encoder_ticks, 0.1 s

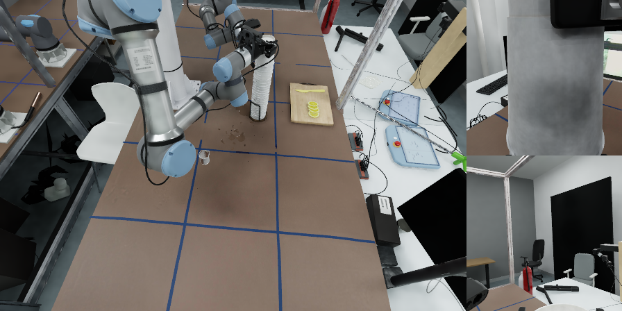R joints 38 -72 108 -3 84 28, 499 -122 457, 58 81 -2, 81 -58 -8, 69. L joints -25 -135 -92 -150 -81 -22, 480 -119 330, 52 -76 -38, -83 -56 0, 82. Camera 409 -1123 1010, -3 57 -82, 100 7 2
2483,1228,3280,2018,3004,2365,69,1763,514,998,342,1125,1798,82

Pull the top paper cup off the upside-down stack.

2483,1228,3275,2023,3003,2365,70,1763,514,998,342,1125,1798,81
